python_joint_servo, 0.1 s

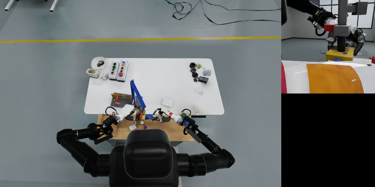R joints 10 -42 52 108 -63 11 3, 313 -81 202, -22 97 7, 97 22 1, 31, tips -71 110 181, -80 170 200, -69 120 144, -87 119 134, -108 124 126. L joints -51 46 -6 -122 79 25 27, 326 30 199, -19 -87 -46, 98 -20 -3, 64, tips -1 128 174, 1 212 182, 17 144 132, 32 153 122, 53 161 116. Camera -15 8 1237, 44 1 -90, 1 -100 -1
right.servo_j([0.169, -0.732, 0.904, 1.878, -1.095, 0.190, 0.045])
right.gripper.move(0.031)
right.move_thumb(-0.071, 0.110, 0.181)
right.move_index(-0.080, 0.170, 0.200)
right.move_middle(-0.069, 0.120, 0.144)
right.move_ring(-0.087, 0.119, 0.134)
right.move_little(-0.108, 0.124, 0.126)
left.servo_j([-0.893, 0.807, -0.107, -2.135, 1.383, 0.428, 0.479])
left.gripper.move(0.064)
left.move_thumb(-0.001, 0.128, 0.174)
left.move_index(0.001, 0.212, 0.182)
left.move_middle(0.017, 0.144, 0.132)
left.move_ring(0.032, 0.153, 0.122)
left.move_little(0.053, 0.161, 0.116)

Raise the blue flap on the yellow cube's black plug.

right.servo_j([0.169, -0.727, 0.903, 1.881, -1.100, 0.183, 0.051])
right.gripper.move(0.000)
right.move_thumb(-0.070, 0.117, 0.180)
right.move_index(-0.079, 0.161, 0.199)
left.gripper.move(0.049)
